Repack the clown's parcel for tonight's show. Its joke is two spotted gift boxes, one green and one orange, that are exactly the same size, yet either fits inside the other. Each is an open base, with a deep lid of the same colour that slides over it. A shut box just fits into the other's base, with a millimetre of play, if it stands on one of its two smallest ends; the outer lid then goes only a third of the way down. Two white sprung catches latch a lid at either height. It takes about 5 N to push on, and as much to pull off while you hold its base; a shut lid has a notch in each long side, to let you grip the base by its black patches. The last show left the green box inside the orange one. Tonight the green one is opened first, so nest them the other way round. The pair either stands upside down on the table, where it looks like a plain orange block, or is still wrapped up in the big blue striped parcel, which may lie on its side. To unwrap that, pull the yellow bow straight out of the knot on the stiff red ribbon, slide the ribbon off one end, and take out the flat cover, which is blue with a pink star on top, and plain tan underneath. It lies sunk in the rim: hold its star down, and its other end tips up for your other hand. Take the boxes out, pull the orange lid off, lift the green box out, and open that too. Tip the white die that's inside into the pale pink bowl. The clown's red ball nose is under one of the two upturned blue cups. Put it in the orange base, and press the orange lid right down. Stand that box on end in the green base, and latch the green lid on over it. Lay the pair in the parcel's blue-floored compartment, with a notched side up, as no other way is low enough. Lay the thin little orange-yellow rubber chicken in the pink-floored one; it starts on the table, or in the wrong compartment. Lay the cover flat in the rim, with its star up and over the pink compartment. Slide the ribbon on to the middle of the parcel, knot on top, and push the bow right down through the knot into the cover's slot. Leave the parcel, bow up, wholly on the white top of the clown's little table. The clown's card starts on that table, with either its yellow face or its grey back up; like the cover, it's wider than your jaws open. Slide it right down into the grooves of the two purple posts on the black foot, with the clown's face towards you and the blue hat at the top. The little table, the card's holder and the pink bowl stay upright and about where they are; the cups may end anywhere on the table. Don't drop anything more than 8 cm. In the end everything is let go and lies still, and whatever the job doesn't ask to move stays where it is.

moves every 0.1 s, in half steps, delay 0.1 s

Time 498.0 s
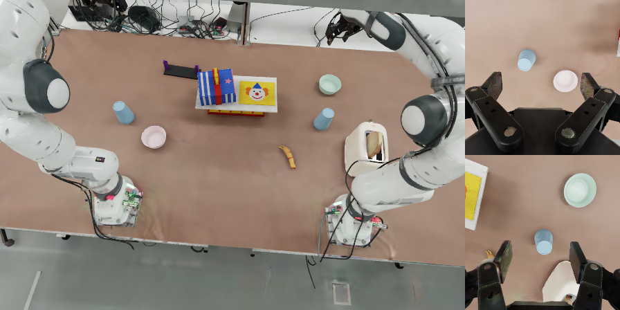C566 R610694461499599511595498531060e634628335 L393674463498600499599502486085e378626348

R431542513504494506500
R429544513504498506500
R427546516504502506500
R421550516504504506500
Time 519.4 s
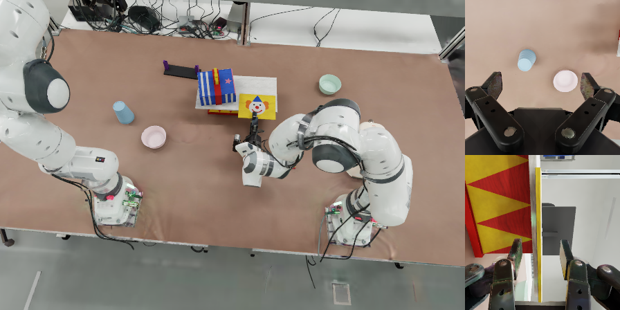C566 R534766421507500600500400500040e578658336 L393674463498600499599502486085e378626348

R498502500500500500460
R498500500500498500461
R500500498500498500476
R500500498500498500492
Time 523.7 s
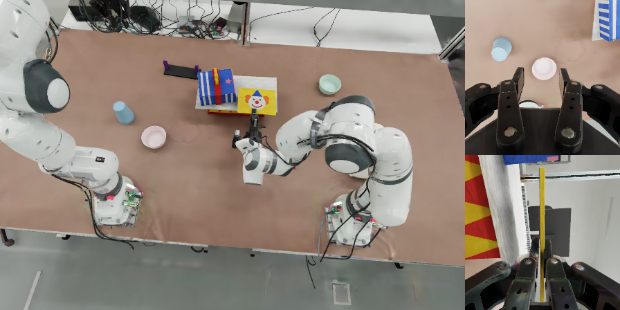C566 R532753420504499600505400498004e584649332 L404674454512598488598486485040e378626348

R478432476496492500497 L549506452484498477500
R474430474496492500497 L554512446482498475500
R468420472496490502497 L561516437478498472500
R470434478498492500497 L546512446482498477500
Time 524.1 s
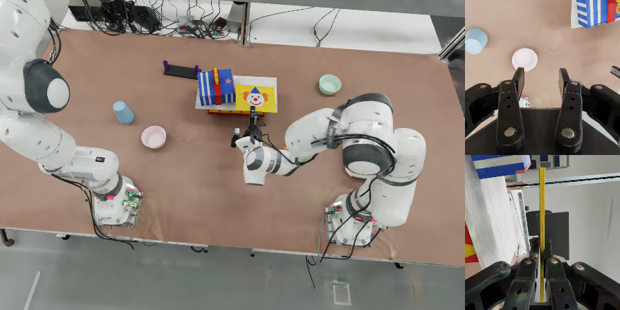C566 R529742416501499600509400499004e591642329 L413675449523595480595474486040e378626348

R470430474498490502497 L548516444484496477500
R468428472498488502497 L552518440482496475500
R461420467498486504497 L561522429480496471500
R468434474498490502497 L545518438484496477500
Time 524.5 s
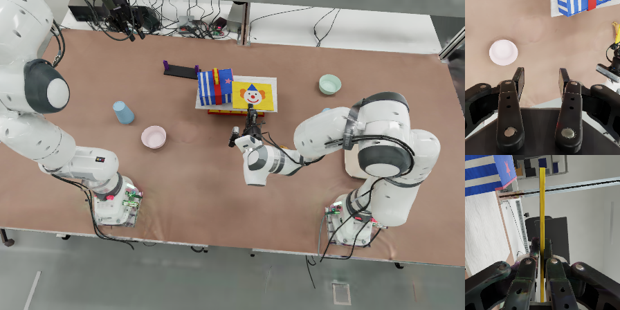C566 R526732412496499600514401500004e598637326 L420679443534590471592462489040e378626348

R464432469498488502497 L547522434484498477500
R457432463496486504496 L553524432484498475500
R449428456496484506497 L561528427484498471500
R457440465498486504496 L548524440488498477500
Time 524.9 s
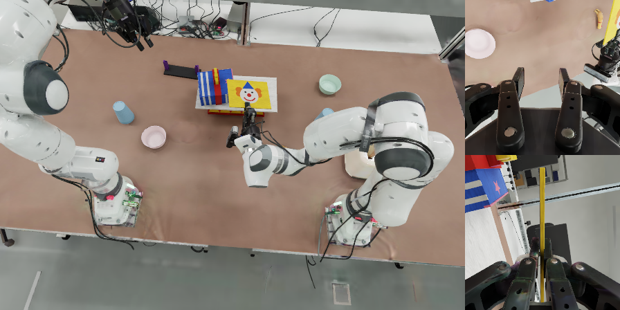C566 R521723407491500600519402502004e604633322 L428683436544582463587451494040e378626346

R453442459498486506496 L548530442490498475500
R449448456499482508496 L554532442490498473500
R438446447497480512496 L561538435488498469500
R449456458497484510496 L548532446490498477500
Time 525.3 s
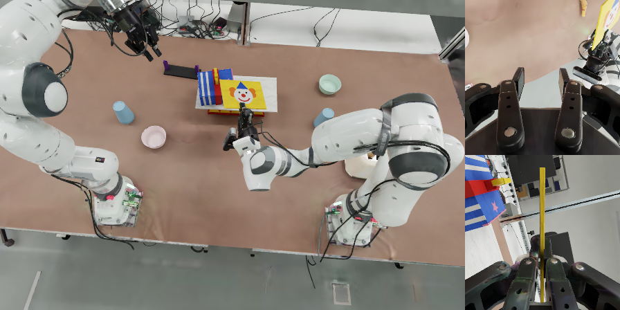C566 R515716401484500599524403504004e610631319 L436688429552573456581441499040e378626345

R444468452497484514496 L548536446490496477500
R438480449495480516496 L552538446490496475500
R429490439496478520496 L560544439490496471500
R440494452495482516496 L546536450492496477500
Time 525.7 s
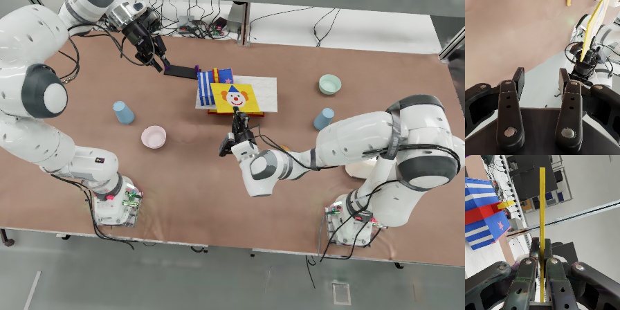C566 R508712393475500597531405508004e612630317 L443694423560563450574433504040e378626345

R440510454495484514496 L546542450492496477500
R439530457495484514496 L548544450490496477500
R432546451493482517496 L556552448490496473500
R441546462495486512496 L547542458492496479500
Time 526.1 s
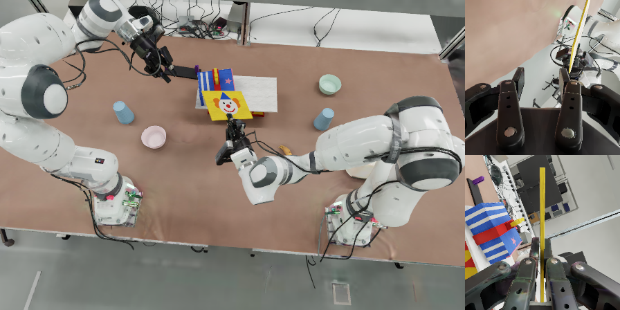C566 R502712385467500594537408514004e611630316 L450701416566552446566425509040e378626345

R439560464495486512496 L547550460490496479500
R437566467495488512496 L549554462488496479500
R433568465495488514496 L555560462488496477500
R438558473497490512496 L548554470491496481500
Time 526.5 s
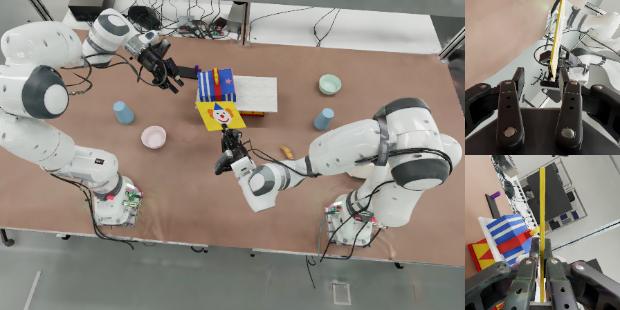C566 R497720378459501591542411520004e607632317 L456708410571542444558420514040e379626346

R447536484499496508496 L542552475491496483500
R458518495 L537542479493496484500
R464506503 L535536481493496484500
R468500504 L531532484495496486500
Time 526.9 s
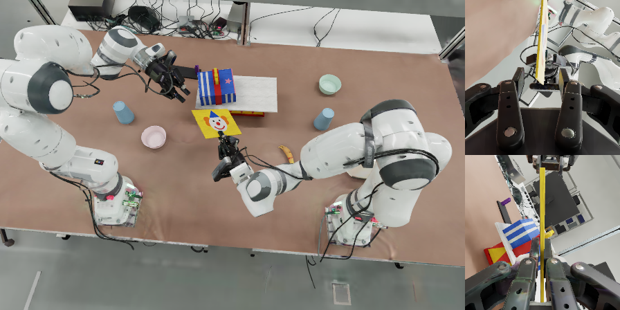C566 R494726375456502590543413523004e602634317 L461715405574533442552417519040e380627350

R470500504 L529528486495498488500
R472502504 L525524490497498490500
R472502504 L523520492497496490500
R474504504 L521518492499496492500
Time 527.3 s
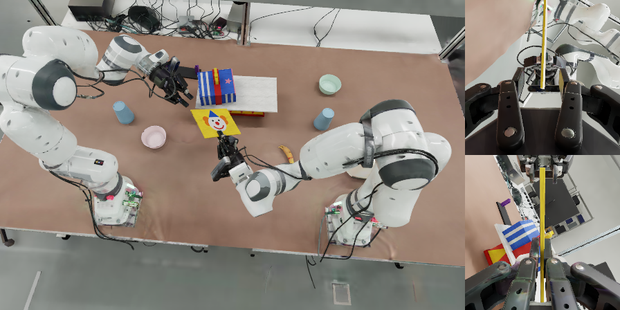C566 R493726375456501590544413523004e601634317 L464718403576528441548415522040e381628354

R478504504 L521518492499496492500
R480504504 L521518490499496492500
R482504503 L517516493500496494500
R486504505 L514512495500496494500
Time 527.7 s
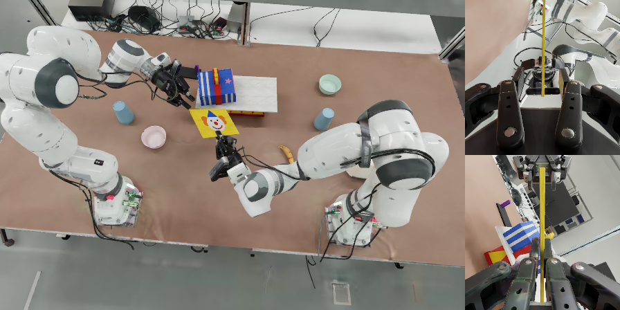C566 R492726375456501590545413523004e600635318 L466720402576525440546414523040e382628355

R488502505 L512508499
R490502505 L512506499
R490502505 L510504499
R490502505 L510504499
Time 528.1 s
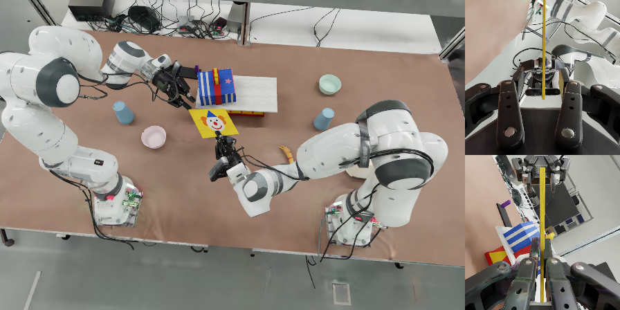C566 R491726375456501590545413523004e599635318 L466721401577524440545414523040e382629356

R490502505 L510504499
R490502505 L510504499
R490502503 L510504499
R492502503 L508506499
R496502502 L506504500
hold
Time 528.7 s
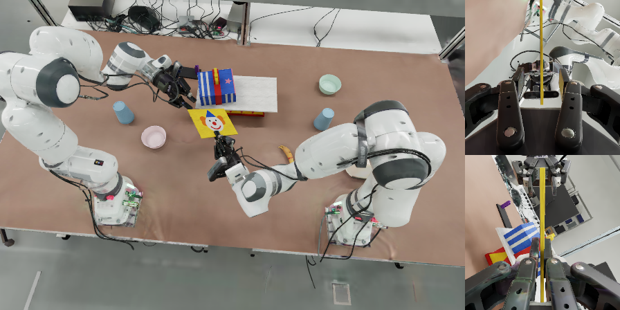C566 R490726375456500590545414522004e599636318 L467721401578523441544413524040e382629356

hold
hold
hold
hold
hold
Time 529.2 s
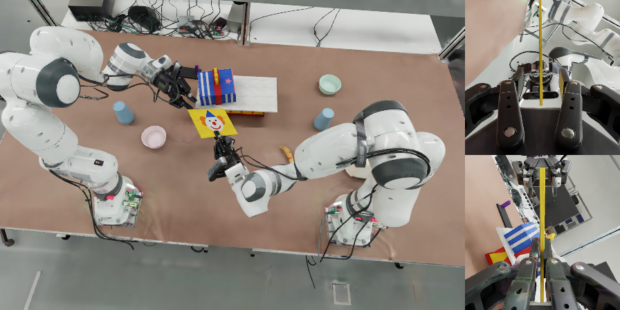C566 R490727375456501590545414522004e598636318 L468721401578523442544413524040e382629356

hold
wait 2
L509504491
L521508482500502502500
L528510474
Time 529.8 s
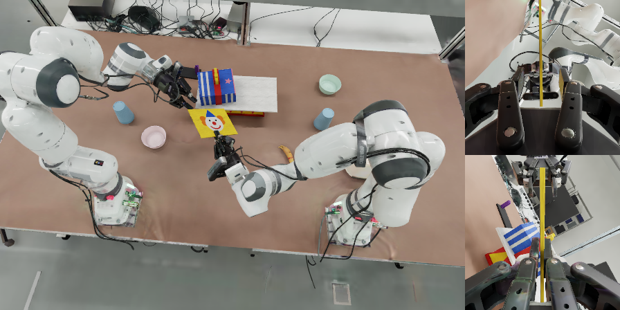C566 R490727375456501590545414522004e598636318 L468722401578523442544413524040e383629356

L530510472
L526508476
L517504485
L511502487502500502500
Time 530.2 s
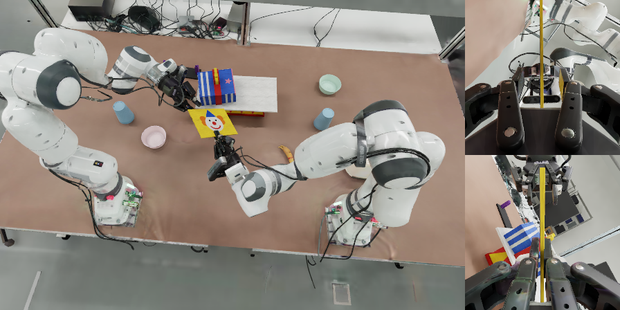C566 R490727375456501590545414522004e598636318 L473723398577524441544413523040e384629356

L511502489
L513502487
L515500485
L515500483
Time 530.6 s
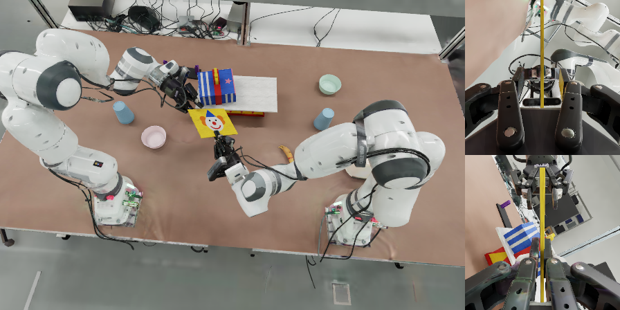C566 R490727375456501590545413522004e598636318 L475724397577524441545414523040e384629356

L509500487
L503498490
L500496494
L498496496
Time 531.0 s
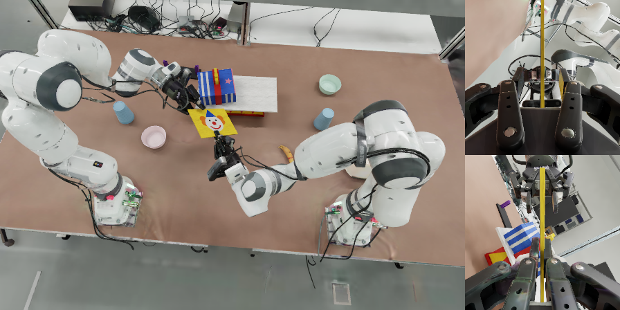C566 R490727375456501590545413522004e598636318 L476725395577524441545414523040e385628355

L500496496
L500494496
L500494496
L498494496
L498496496
L498496496
L498496496
L498494496
L498494496
L498494496
L498494496
L498494496
L498494496
L498496496
L498496496
L498496498
L496494498
L496494498
L496494498
L496496498
L496496498
L496496500
L496496500
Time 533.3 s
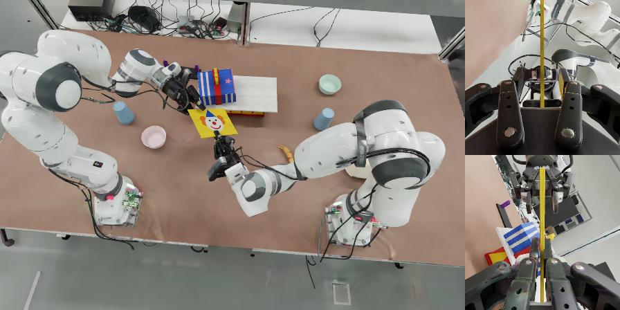C566 R490727375456501590545413522004e598636318 L476725395577525441545414522040e385628355

L498496500
L498496500
L498498500502500500460
L498498500502500500460
L496498500500500500461
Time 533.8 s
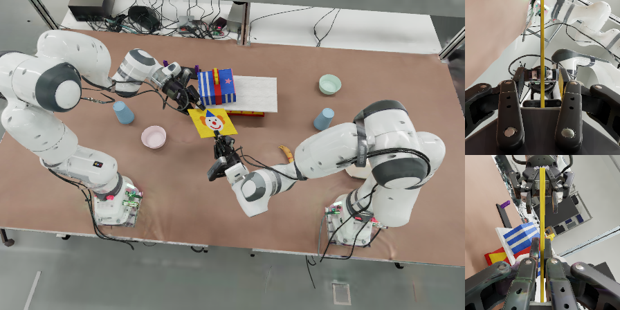C566 R490726375456500590545413522004e598636318 L476724395577525441545413522032e385628355

L496496500500500500476
L496496500500500500490
L496496502
L496496502
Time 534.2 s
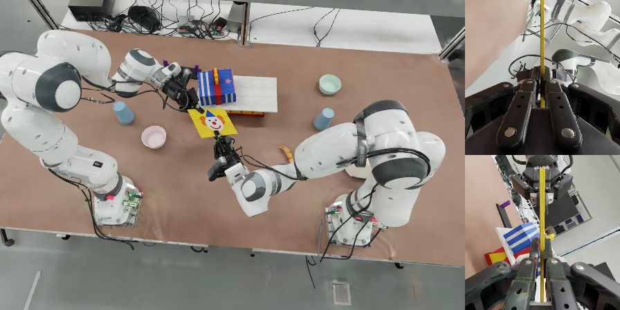C566 R490726375456501590545413522004e598636318 L476724394577525441545413522004e385628355

L496496502
L496496502
L496496502
L496496502
L496496502
L498496502
L498496500
L498498500
L498498500
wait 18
R500502500500500500537
R500502500500500500537
R500502500500500500537
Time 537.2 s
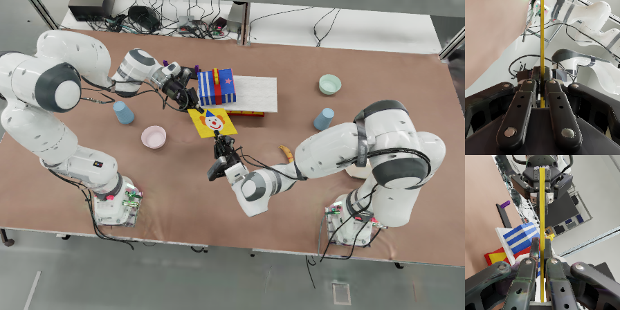C566 R490726375456501590545413522010e599636318 L476724395577525441545413522004e384628354

R500500500500500502524
R500498502500500502512 L504504494
L504506494
L504506494
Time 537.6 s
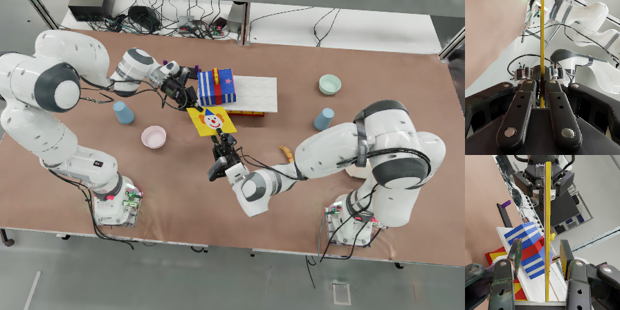C566 R490727375456501590545413523040e599636318 L475723395578524442544413522004e384628354

L504506494
L504506494
L504506494
L504506494
L504506496
L504506498
L502504500
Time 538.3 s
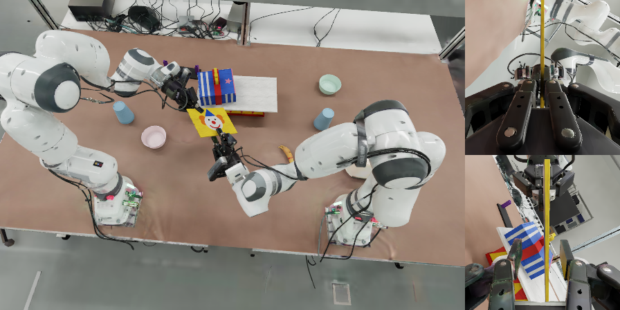C566 R490727375456501590545414523040e599636318 L476724394577524441544413522004e384628354

R510496475 L483496519504500502496
R522496450 L465486537506500500496
R531496433 L458466559518500499496
R541496427 L458444577528502494496
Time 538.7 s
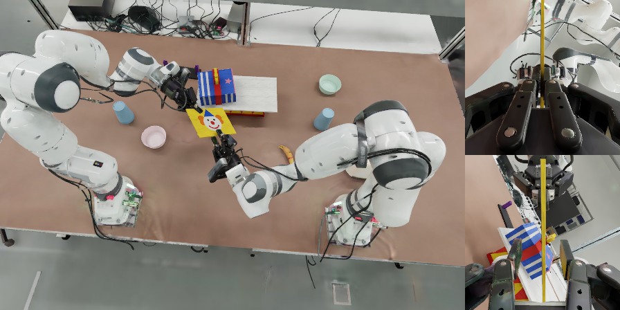C566 R490727373455501589545414523040e599636318 L474724395576526441545413521004e384628354

R543494433 L464434581533504491496
R535494455 L466428581537504491496
R526494476 L468430579539506491496
R519496493 L468436577539506489496
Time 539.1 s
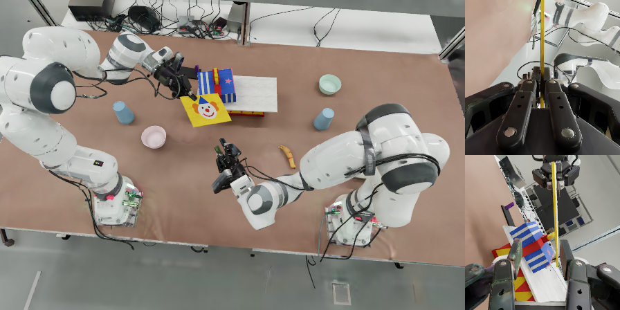C566 R494727364454500589545413523040e601634315 L469715406576533444544410507004e382627351

R516496499 L466438581539506489496
R516498497 L466442583541508489496
R516498497 L468450579537508491496
R516498497 L466454583539510491496
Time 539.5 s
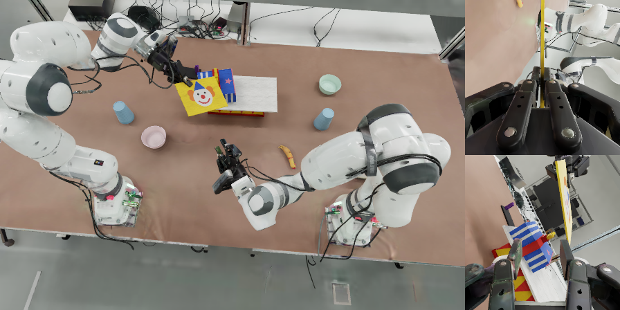C566 R494727363454500589545413523040e601634315 L465706416576540450540409488004e380626349

R514498497 L465458589541510491496
R514498497 L468466579538510493496
R512496495 L466474587540512493496
R510496495 L465480593542514495496
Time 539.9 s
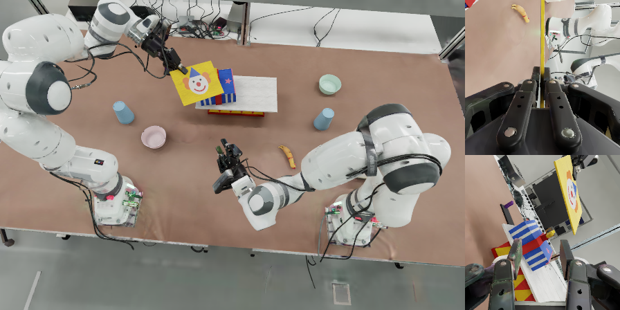C566 R495727364455500589545414523040e601634315 L461700426576547455537412469004e379626349

R510498495 L470488582536512495496
R510498495 L469496595538512495496
R510498495 L470506607542514495496
R510498495 L475512596534512495496
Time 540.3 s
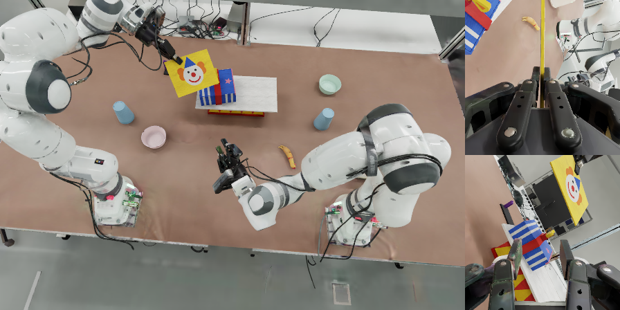C566 R495727364455500589545414523040e601634315 L456695434574554461533419451004e379627349

R508498495 L474516606536514497496
R508498493 L470520613540516497496
R504498496 L475520600534514497496
R504498498 L474524604536516499496
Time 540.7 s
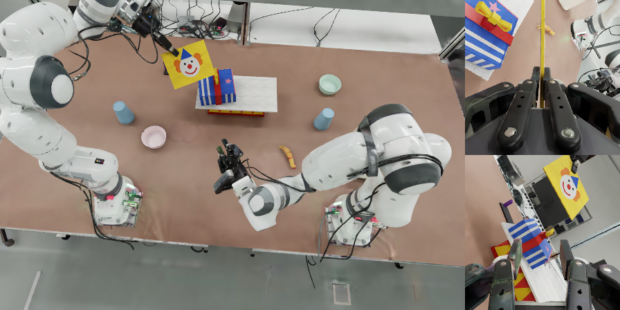C566 R496727363456500590545414523040e601634314 L452695444573560467529429435004e379627353

L470530611538518499496
L475528598534516499496
L472534604536516499496
L468538611538518501496
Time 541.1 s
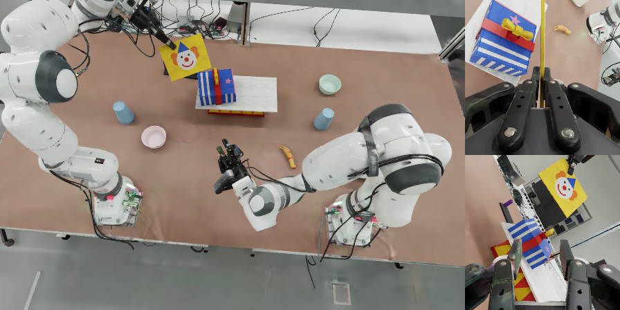C566 R496726363456500590545414523040e602634314 L448697454570565472524442422004e379629358

L473536598532516502496
L472542602534518503496
L470550607536520503496
L473548598532518504496
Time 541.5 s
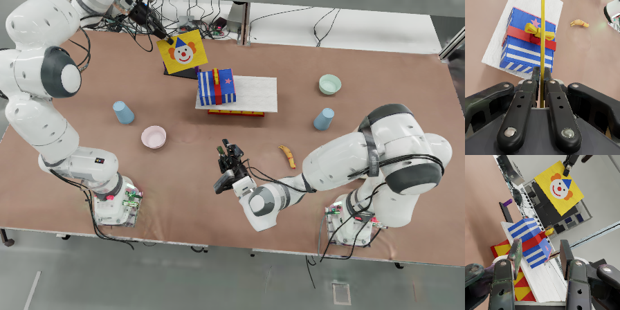C566 R496726363456500590545414522040e602634314 L444700464568571479518456412004e380631363

L472556600532520504496
L470562605534520503496
L472562600532520504496
L470570601533520506496
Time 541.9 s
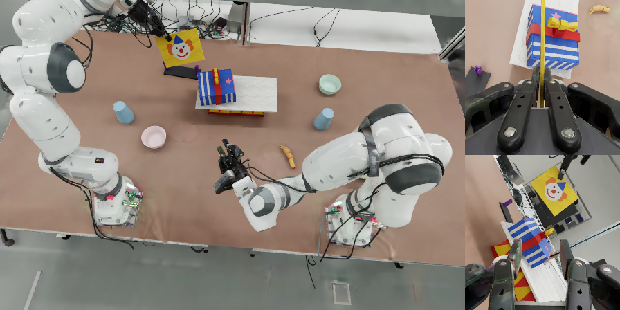C566 R496726363456500590545414522040e602634314 L440705475564575485511472405004e380633368

L469576599533520506496
L469582599533520508496
L469586599533522508496
L469590597531522508496
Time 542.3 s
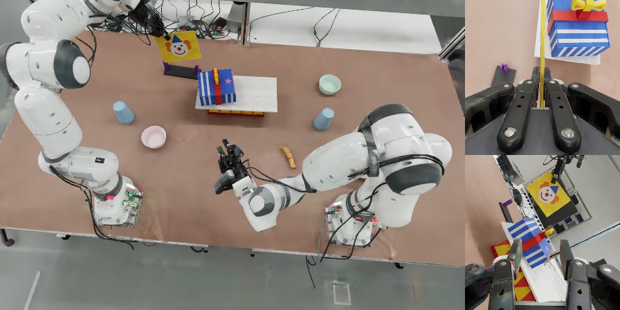C566 R496726363456500590545414522040e602634314 L436714485561579492503487401004e381636374

L469592597531522508496
L476574580523516506496
L476576580523516506496
L476578580525518506496
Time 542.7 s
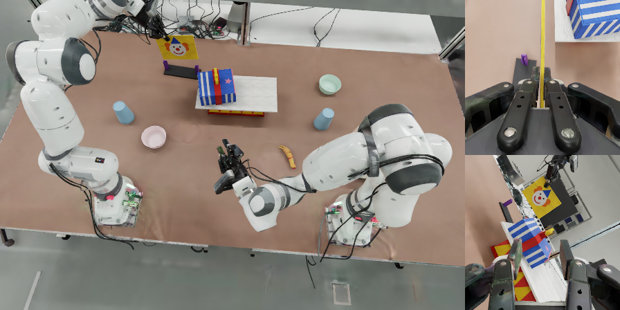C566 R496726363456500590545414522040e602634314 L432724494557582497494501400004e381640380

L474580582527518506496
L477570570520516504496
L482570559514512503496
L488566549510508503496
